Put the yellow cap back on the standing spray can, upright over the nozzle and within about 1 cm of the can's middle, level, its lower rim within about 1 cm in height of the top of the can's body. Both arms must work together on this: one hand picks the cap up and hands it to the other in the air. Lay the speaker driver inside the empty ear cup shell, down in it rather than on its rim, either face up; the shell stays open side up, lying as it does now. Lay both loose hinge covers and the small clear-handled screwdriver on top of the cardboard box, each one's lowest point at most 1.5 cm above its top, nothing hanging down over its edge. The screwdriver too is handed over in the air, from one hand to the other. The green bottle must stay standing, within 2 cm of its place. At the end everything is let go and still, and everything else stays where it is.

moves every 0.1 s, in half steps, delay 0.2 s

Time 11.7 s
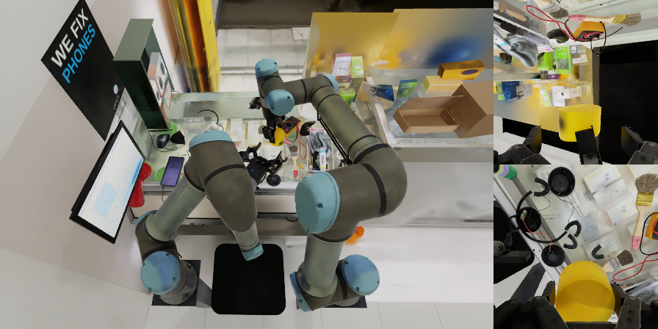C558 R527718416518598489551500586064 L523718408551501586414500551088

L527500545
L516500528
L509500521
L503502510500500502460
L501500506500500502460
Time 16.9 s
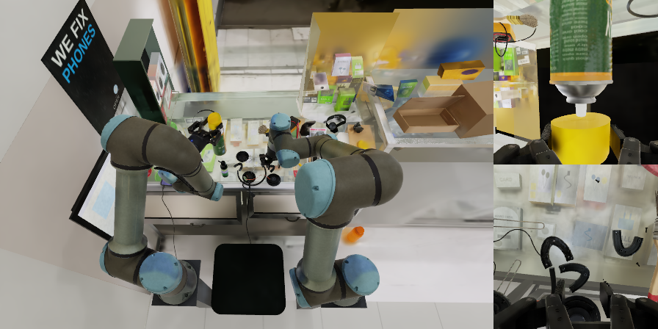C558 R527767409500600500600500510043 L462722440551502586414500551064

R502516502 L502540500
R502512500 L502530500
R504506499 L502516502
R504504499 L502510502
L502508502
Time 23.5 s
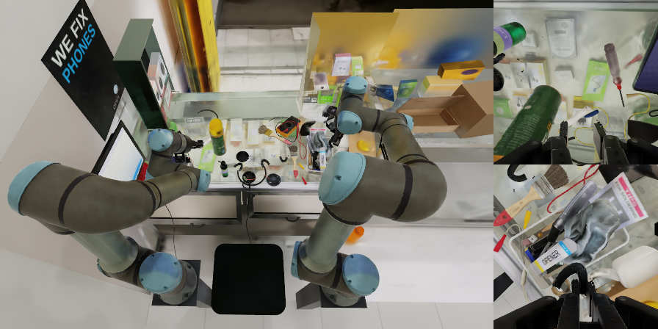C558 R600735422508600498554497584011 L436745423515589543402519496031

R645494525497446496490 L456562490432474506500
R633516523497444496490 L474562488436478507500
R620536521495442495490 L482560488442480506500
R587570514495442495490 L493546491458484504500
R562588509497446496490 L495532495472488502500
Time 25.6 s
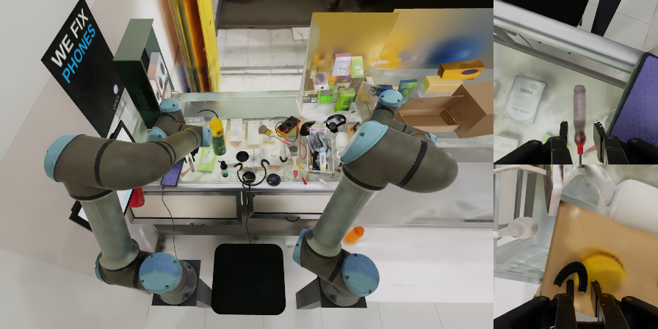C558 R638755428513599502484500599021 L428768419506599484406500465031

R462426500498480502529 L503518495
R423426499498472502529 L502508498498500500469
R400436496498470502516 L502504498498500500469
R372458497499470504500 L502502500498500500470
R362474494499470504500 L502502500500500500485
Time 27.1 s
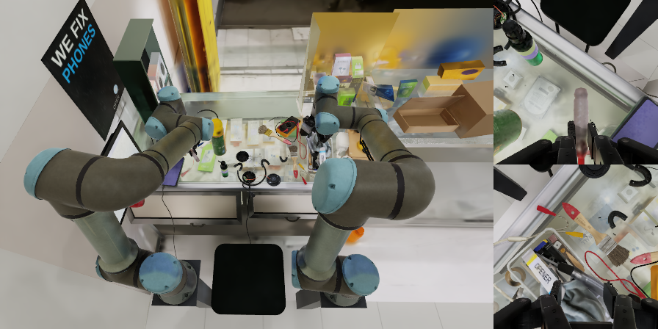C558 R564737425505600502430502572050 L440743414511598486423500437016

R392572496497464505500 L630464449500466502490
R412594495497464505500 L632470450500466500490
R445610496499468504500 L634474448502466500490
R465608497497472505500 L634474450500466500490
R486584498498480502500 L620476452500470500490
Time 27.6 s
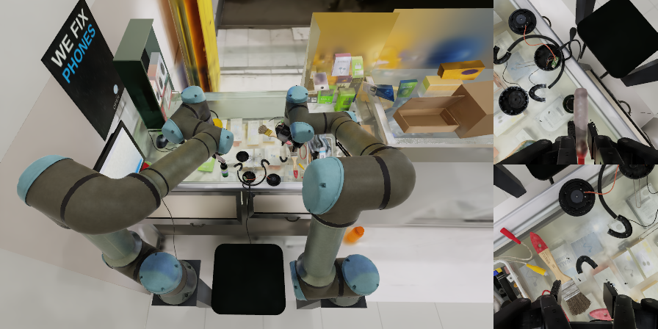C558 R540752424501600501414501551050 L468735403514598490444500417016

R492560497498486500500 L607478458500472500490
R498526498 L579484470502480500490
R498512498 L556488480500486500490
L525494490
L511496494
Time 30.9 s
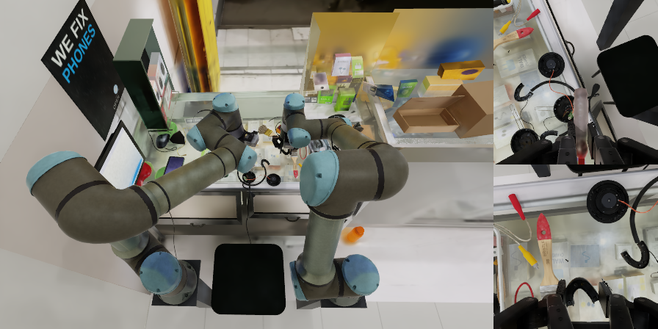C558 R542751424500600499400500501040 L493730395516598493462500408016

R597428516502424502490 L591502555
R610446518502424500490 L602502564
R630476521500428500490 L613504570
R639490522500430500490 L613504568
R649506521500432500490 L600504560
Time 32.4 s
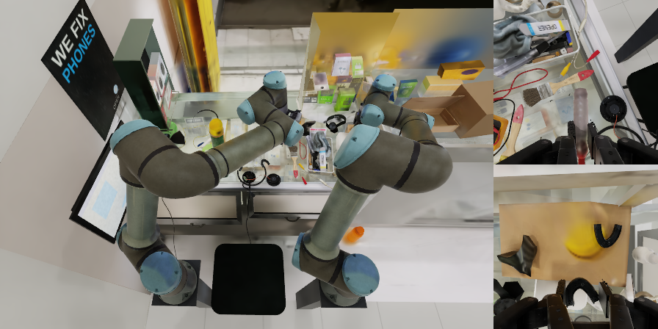C558 R623749436500600500503500400040 L532730418516598493462500408016

R506534499500490500490
R500512500
R500506502
hold
hold
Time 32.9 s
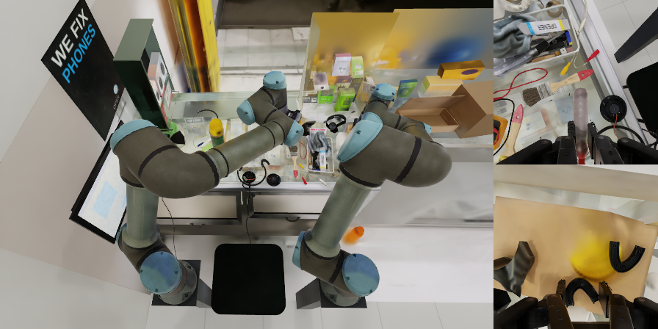C558 R624756436500600500511500401040 L532730418516598493462500408016

hold
R500498500500500500514
R500498500500500500511
R500498500500500500511
R500498500500500500505
R496484499500504502500
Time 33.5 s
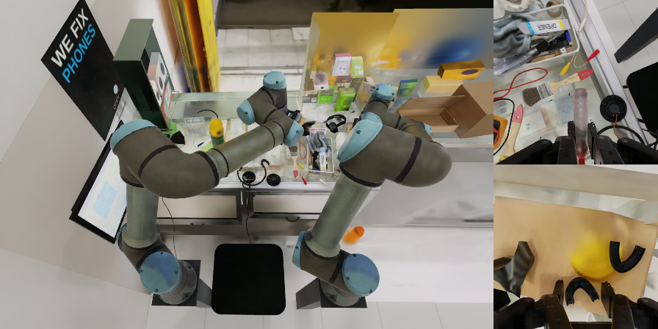C558 R624756436500600500511500401051 L532730418516598493462500408016

R493468497501506506500
R472442490502512512489
R455428482503514518489
R418422467503520524490
R397428459504522526500
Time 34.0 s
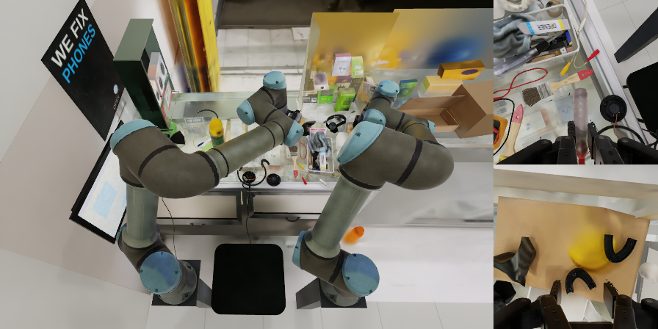C558 R620748434494600501505501400041 L532730418516598493462500408016

R377440447504522526500
R369448448503520524500
R365454445503520524500
R365454447503522524500
R365452445504522526500
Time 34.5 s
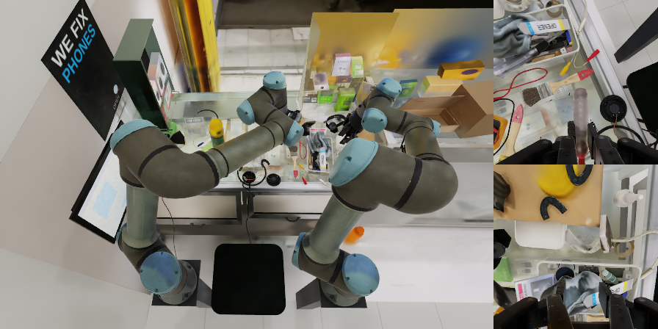C558 R591734423473596507486503401040 L532730418516598493462500408016

R367452445504522526500
R363456451504520526500
R362458458503520524500
R369468477503520522500
R381474489503518522500
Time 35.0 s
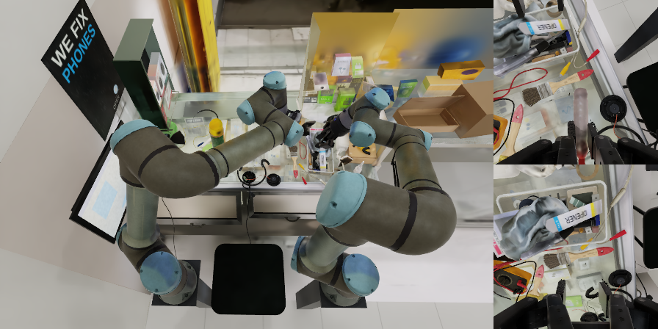C558 R563724413458590515471502404040 L532730418516598493462500408016

R412488505502514516500
R437492509502510512500
R471498506501504504500
R486502502
hold
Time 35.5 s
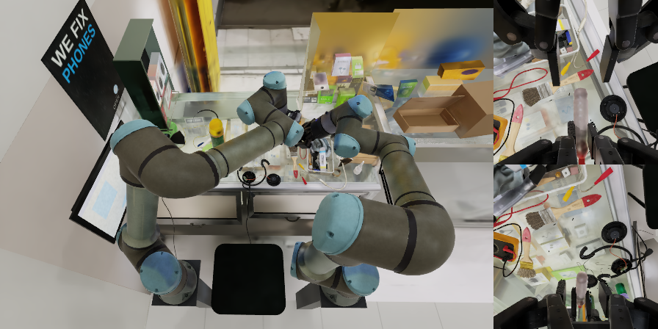C558 R545721413450584521461500408040 L532730418516598493462500408016

hold
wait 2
R496506501
R494512501
R488526504
R483536507
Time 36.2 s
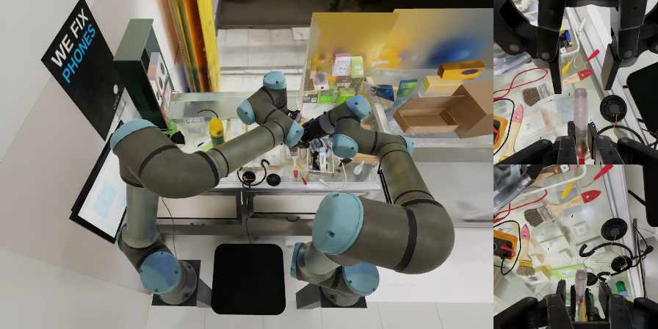C558 R544722413450584521462500408040 L532730418516598493462500408016

R479540509
R479538507
R486526504
R490518501
R496508501498500500460
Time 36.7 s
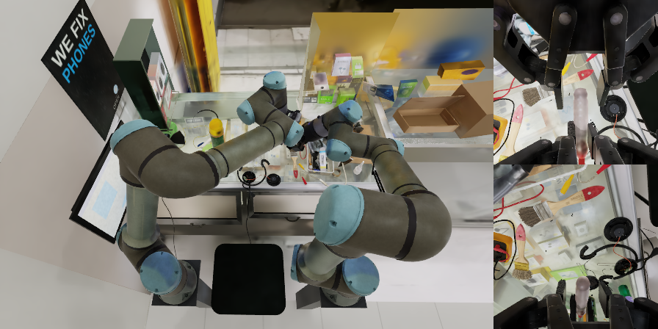C558 R540729415450584521462500408040 L532730418516598493462500408016

R498504500498500500460
R500500500500500500460
R500500500500500500475
R500500500500500500484
R500500500500500500484
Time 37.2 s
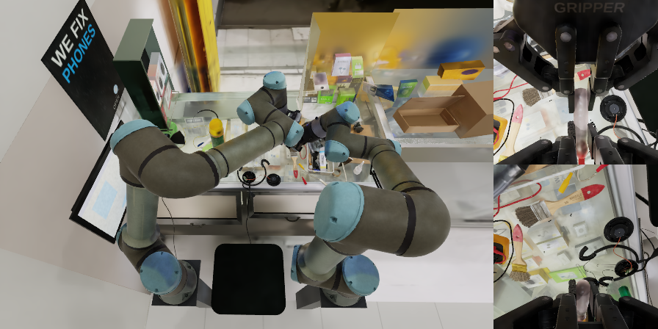C558 R540730415450584520462500408017 L532730418516598493462500408016

R500500500500500500484
hold
L500500500500500500527
L500500500500500500527
L500500500500500500527
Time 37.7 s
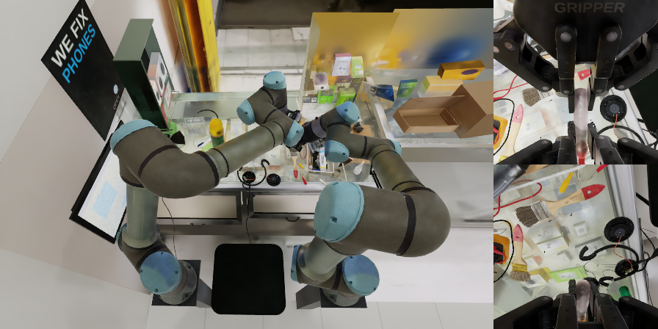C558 R540730415450584520462500408017 L532730418516598493462500408016

L500500500500500500517
L498492500
L496484503
R512502502500508500490 L487466506
R527504502500516500490 L479450511
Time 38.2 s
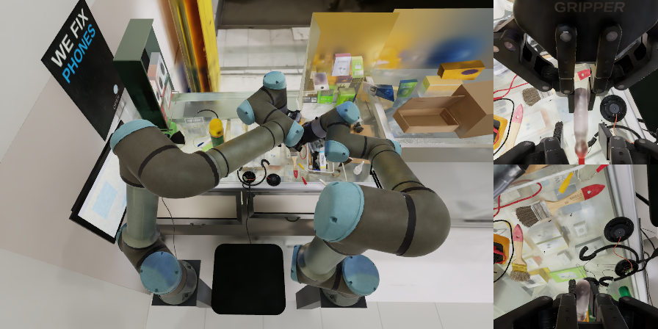C558 R540730415450584520462500408017 L531730418516599493462499408043

R560508507502534500490 L464440515
R582510508502546500490 L454438519
R609514512502562500490 L451446521
R619514513502568500490 L453456521
R629516513502572500490 L464470515
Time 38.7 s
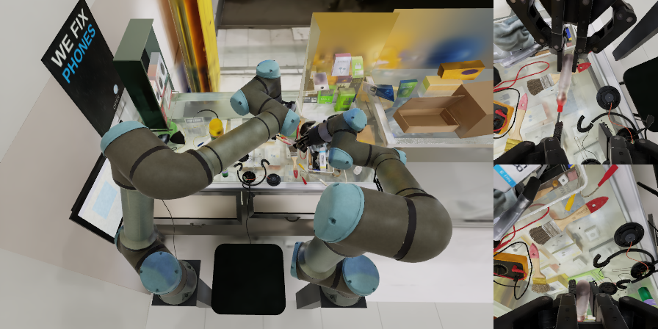C558 R553732416457584533439500421017 L523719422516599493462499408043

R629516513502572500490 L473478510
R629516511502572502490 L489486506
R627516512502572500490 L494492503
R629518511502572500490 L500494500
R629520511502572500490
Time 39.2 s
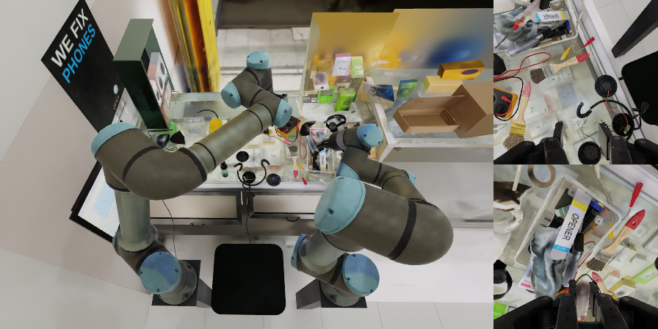C558 R581735419482583552406501466017 L518715424516599493462499408043

R629520511502572500490 L500496500
R629520509502572500490 L500496500
R621524513502572500490
R617530513504572499490
R591548515502566500490
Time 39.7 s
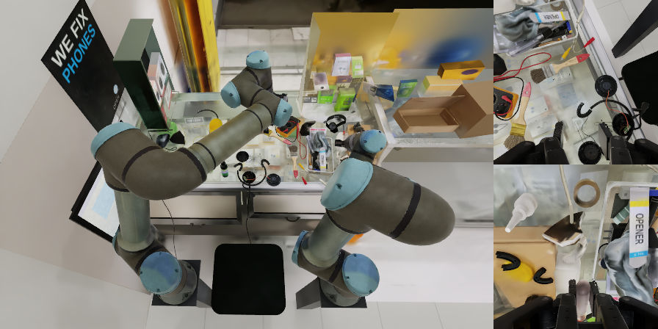C558 R610740422513582555402502521017 L518715424516598493462499408043

R573562516502562500490
R542566514502548500490
R528560512502536500490
R509542507500518500490
R505526503500508500490
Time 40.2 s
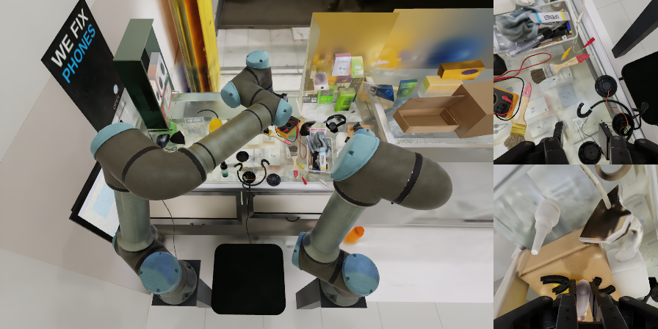C558 R625752425536581546421501561017 L518715424516598493462499408043

R500510500
hold
hold
hold
hold
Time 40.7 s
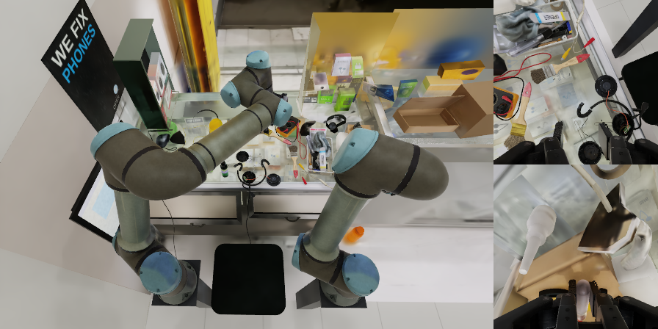C558 R625755425537581544423501563017 L518715424516598493462499408043

R500500500500500500516
R500500500500500500516
R500500500500500500516
R500500500500500500509
R498490498
R497482496
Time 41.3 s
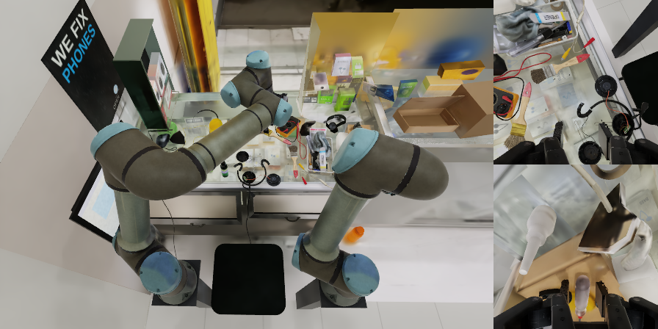C558 R625755425537581544423501563033 L518715424516598493462500408043

R490460489
R485446482
R476422473
R473412468
R470410464
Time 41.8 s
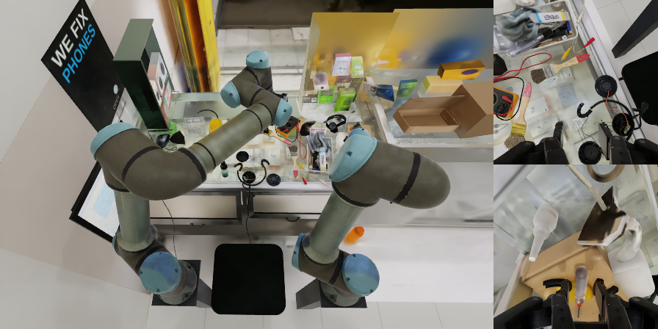C558 R622745421537582544423501563033 L518715424516598493462500408043

R472418464
R478440473
R485456482
R493480493
R497488496
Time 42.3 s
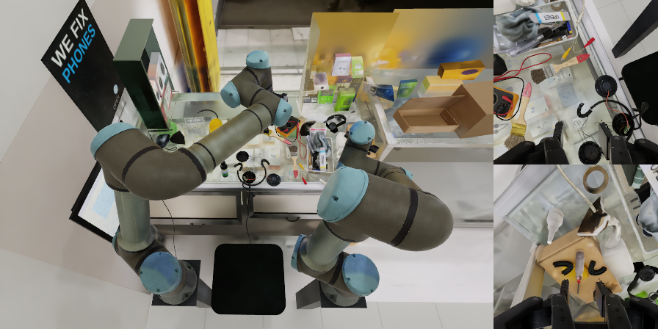C558 R617731415537582544423501563033 L518715424516598493462500408043

hold
hold
hold
hold
hold
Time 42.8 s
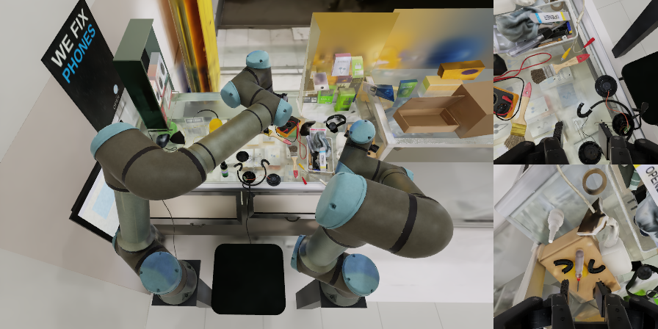C558 R617730415537581544423501563033 L518715424516598493462500408043

hold
hold
hold
hold
hold
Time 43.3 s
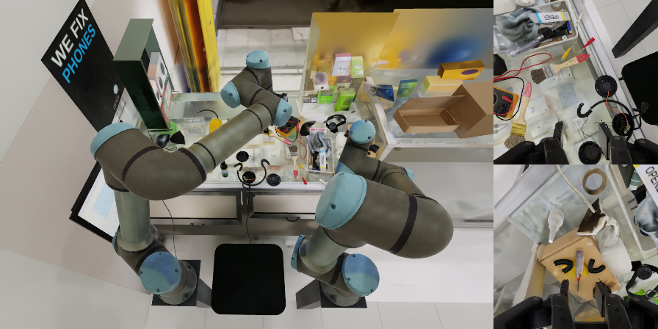C558 R617729415537581544423501563033 L518715424516598493462500408043

hold
hold
hold
hold
hold
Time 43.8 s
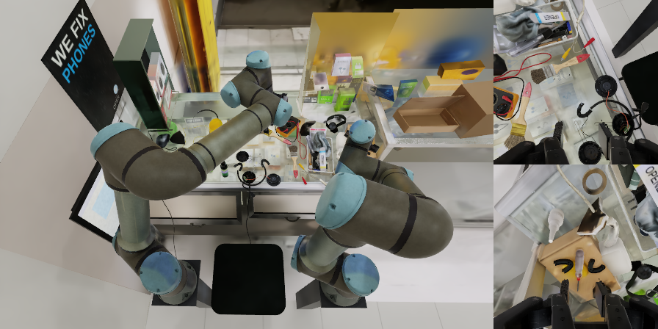C558 R617729415537581544423501563033 L518715424516598493462500408043

done
